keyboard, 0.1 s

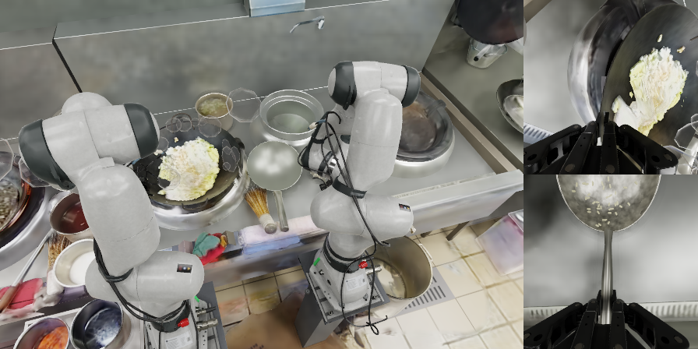R 319 1139 772, 0 100 -1, 98 0 20, 19. L -428 995 672, 29 86 42, 49 -51 71, 9. Camera 1184, 1 79 62, 100 -1 0

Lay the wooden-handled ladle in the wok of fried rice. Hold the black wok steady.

R> a2 r19 w1 x19 L> x9
